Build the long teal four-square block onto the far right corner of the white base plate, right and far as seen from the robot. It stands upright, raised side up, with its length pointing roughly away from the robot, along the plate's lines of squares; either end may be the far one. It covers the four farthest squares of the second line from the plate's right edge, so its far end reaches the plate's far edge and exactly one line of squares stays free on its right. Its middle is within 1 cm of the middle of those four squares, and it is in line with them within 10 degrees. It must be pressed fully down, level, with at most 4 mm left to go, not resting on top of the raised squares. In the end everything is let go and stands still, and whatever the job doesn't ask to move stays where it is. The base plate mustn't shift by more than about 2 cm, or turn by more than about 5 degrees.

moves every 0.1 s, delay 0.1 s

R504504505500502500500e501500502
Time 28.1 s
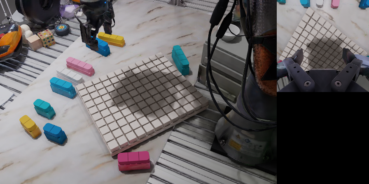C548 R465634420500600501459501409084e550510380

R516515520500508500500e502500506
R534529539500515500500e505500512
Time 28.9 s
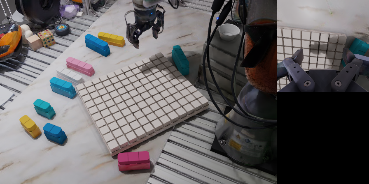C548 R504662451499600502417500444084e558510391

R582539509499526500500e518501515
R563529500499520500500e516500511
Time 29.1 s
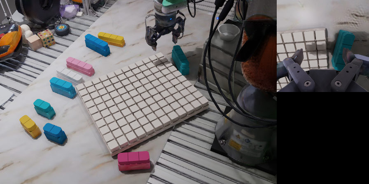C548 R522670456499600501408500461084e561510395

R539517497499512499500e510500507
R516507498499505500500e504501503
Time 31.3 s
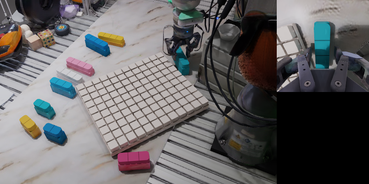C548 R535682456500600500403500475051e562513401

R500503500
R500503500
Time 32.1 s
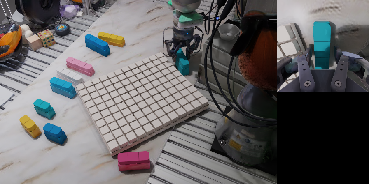C548 R535684456500600500403500475051e561513403

hold
hold
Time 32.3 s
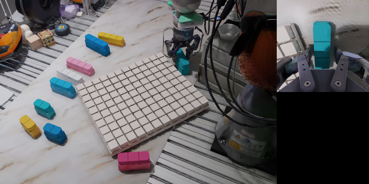C548 R535685456500600500403500475051e561513403

hold
R500500500500500500460
R500500500500500500460
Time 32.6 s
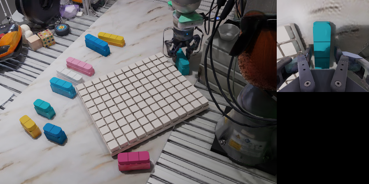C548 R535685456500600500403500475050e561513403

R500500500500500500460
R500500500500500500465
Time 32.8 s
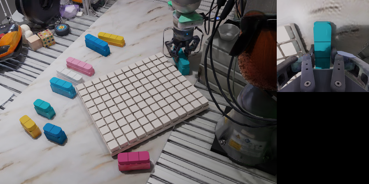C548 R535685456500600500403500475034e561513403

R500500500500500500469
R500500500500500500469
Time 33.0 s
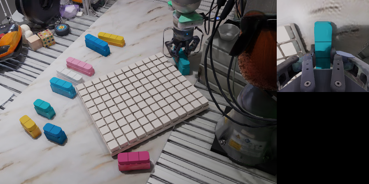C548 R535685456500600500403500475031e561513403

R500500500500500500469
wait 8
R500494500
R500488500
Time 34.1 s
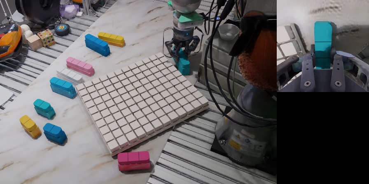C548 R535685455500600500403500475031e561513403

R499483502
R498482503
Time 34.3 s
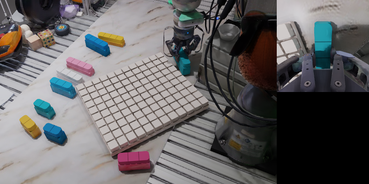C548 R535682455501600500403501475031e562513401

R498483504
R499483503
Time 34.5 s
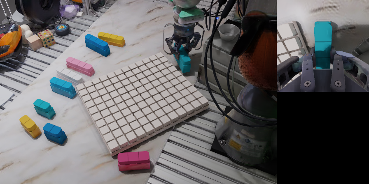C548 R535679455501600500403501475031e563511399

R499487503
R499487503
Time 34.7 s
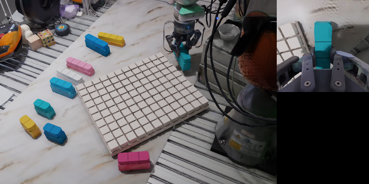C548 R535677455501600500403501475031e564511397

R499485502
R499483503
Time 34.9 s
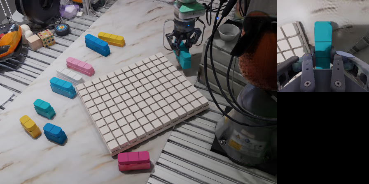C548 R535674455501600500403501475031e565510396

R498483504
R499483503
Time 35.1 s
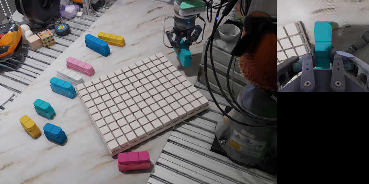C548 R535672455501600500403501475031e566509394

R499482503
R499487503
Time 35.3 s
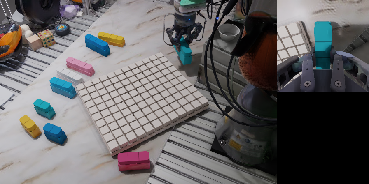C548 R535669455501600500403501475031e567509392

R498493503
R499497502
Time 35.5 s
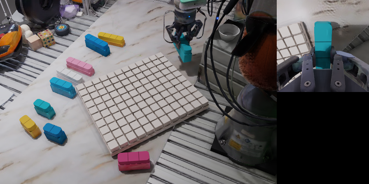C548 R535667455500600500403500475031e568508390

R499498501
R500498501
R500498501
hold
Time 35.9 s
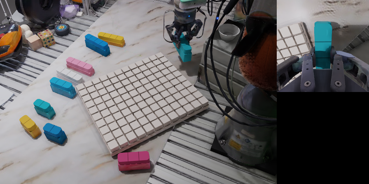C548 R535666455500600500403500475031e568508390

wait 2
R485502496500495500490e495501501
R454505485500484500490e484503503
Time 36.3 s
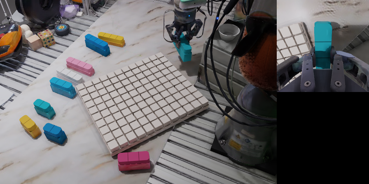C548 R534666455500600500403500474031e567508390

R430509472500476500490e474505504
R438509470499479500490e476505502
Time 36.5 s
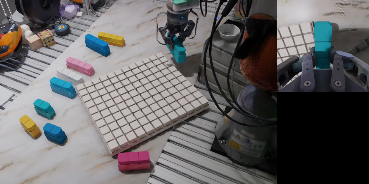C548 R528666454500600501406501467031e566508390

R468505482499489500490e487503501
R491502494
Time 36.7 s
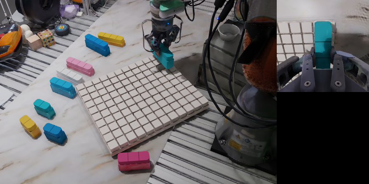C548 R514668447500600500413500451031e560509391

hold
hold
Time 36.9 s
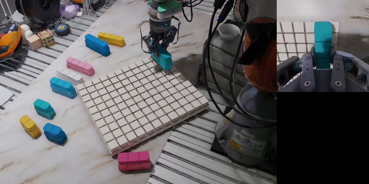C548 R513668446500600500413500450031e560510391

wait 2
R500504499
R500507499
R500507498
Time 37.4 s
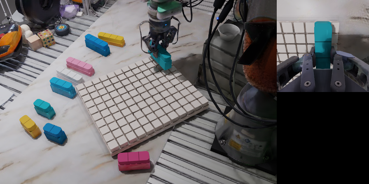C548 R513669447500600500413500450031e559510391

R500507498
R500507498
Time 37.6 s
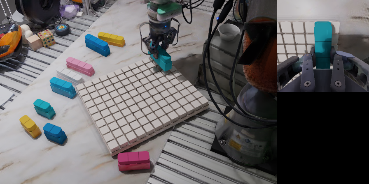C548 R513670446500600500413500450031e559510392

R501507498
R501506498
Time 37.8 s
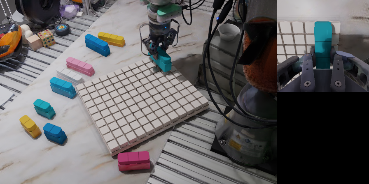C548 R512671446500600500413500450031e558510392

R500506499
R500505499
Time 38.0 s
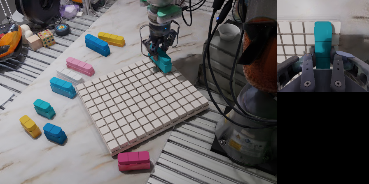C548 R513672446500600500413500450031e558511393

R501505499
R501504499
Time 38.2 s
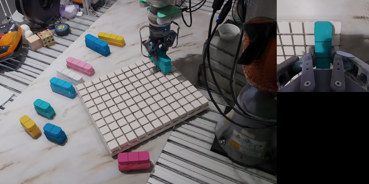C548 R512673446500600500413500450031e557511393

R501504499
R500504499
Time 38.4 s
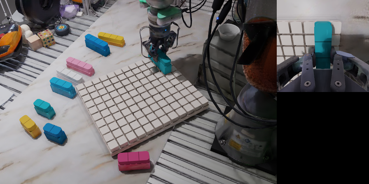C548 R513674446500600500413500450031e557511394

R500504499
R501503499
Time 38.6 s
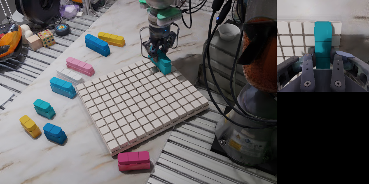C548 R512674446500600500413500450031e557511394

R501503499
R500503499
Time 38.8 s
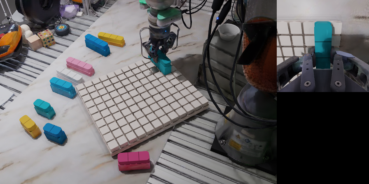C548 R513675446500600500413500450031e556511394

R500502499
R501502499
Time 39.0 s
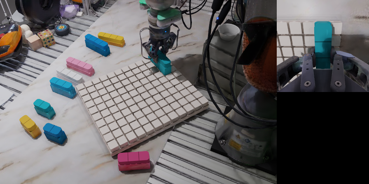C548 R513675446500600500413500450031e556511394

R500502499
R501503499
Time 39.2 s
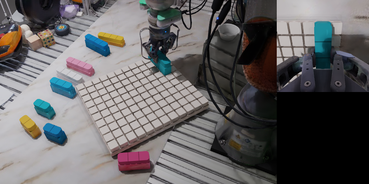C548 R513676446500600500413500450031e556512395

R500503499
R500502499
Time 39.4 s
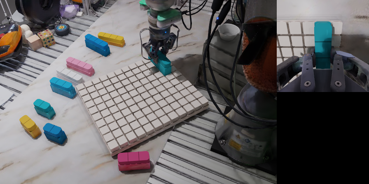C548 R513676446500600500413500450031e556512395

R501502499
R501503499
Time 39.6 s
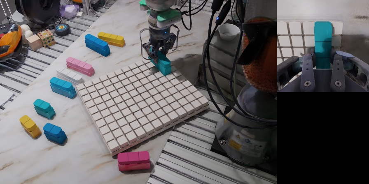C548 R512676446500600500413500450031e556512395

R501503499
R500502499
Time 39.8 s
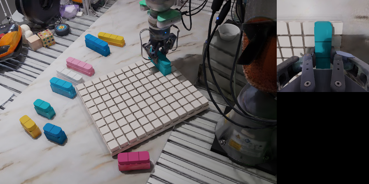C548 R513676446500600500413500450031e556512395

hold
hold
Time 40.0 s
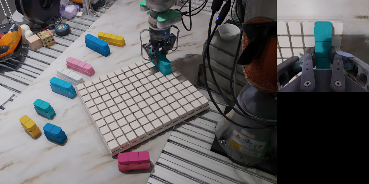C548 R513677446500600500413500450031e556512395

hold
R500502500
R500503500
R500504500
R500503500
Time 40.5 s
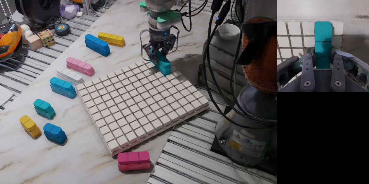C548 R513677446500600500413500450031e555512396

R500502500
R500502500
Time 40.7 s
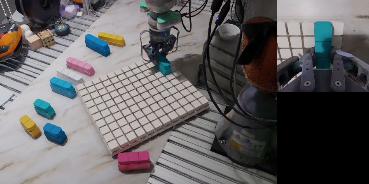C548 R513678446500600500413500450031e555512396

R500503500
R500503500
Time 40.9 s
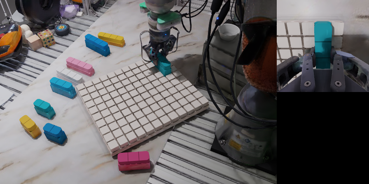C548 R513678446500600500413500450031e555512396

R500503500
R500502500
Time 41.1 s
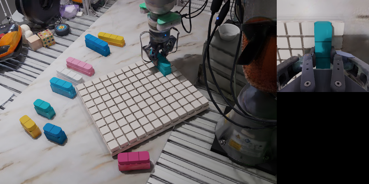C548 R513679446500600500413500450031e555513397

hold
R500502500
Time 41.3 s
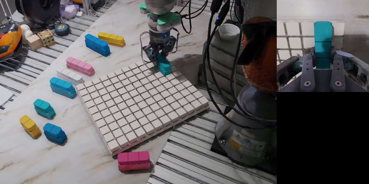C548 R513679446500600500413500450031e554513397

R500503500
hold
hold
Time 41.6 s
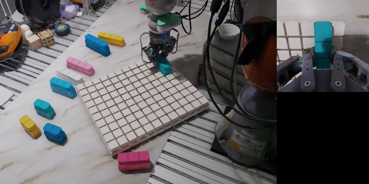C548 R513680446500600500413500450031e554513397

R500502500
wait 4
R500501500500500500540
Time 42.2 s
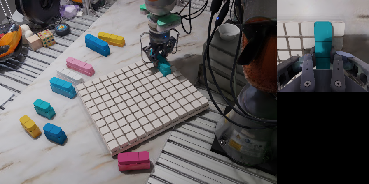C548 R513680446500600500413500450031e554513397

R500501500500500500540
R500501500500500500540
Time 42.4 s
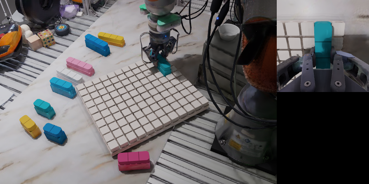C548 R513680446500600500413500450035e554513397

R500500500500500500540
R499496501501500500532
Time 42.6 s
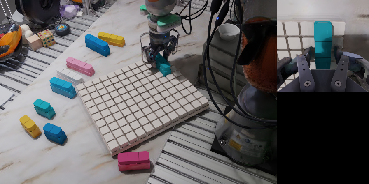C548 R513680446500600500413500450058e554513397

R500493501501500500520
R500488501500500500507
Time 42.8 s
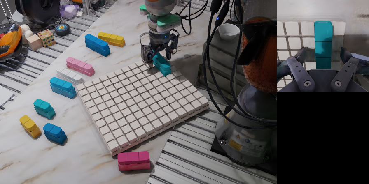C548 R513680446500600500413500450080e554513397

R500485501
R499483503
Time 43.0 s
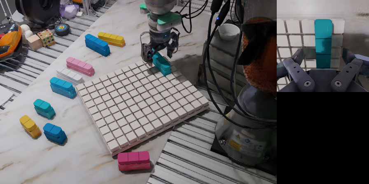C548 R513679445501600500413501450084e555512396

R499482503
R498482503
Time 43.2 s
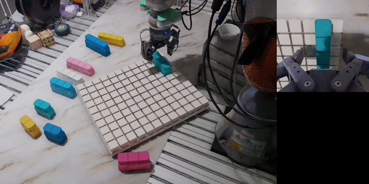C548 R513675445501600499413501450084e556511394

R498482504
R498482503
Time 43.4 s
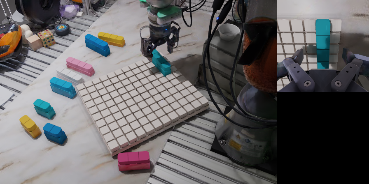C548 R513672445501600499413501450084e558510392

R499482503
R499486503
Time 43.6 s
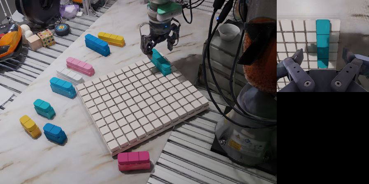C548 R513669445501600499413501450084e559510391

R498493503
R499497502
